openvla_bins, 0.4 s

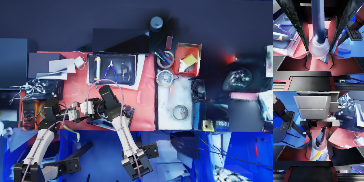R -254 102 1115, -92 20 35, -18 -98 8, 54. L -255 106 1160, 95 -15 28, 18 98 -9, 53. Camera 1273, 0 -7 -100

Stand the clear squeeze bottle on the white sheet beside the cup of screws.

128 128 128 128 128 128 37 128 128 128 129 129 127 233
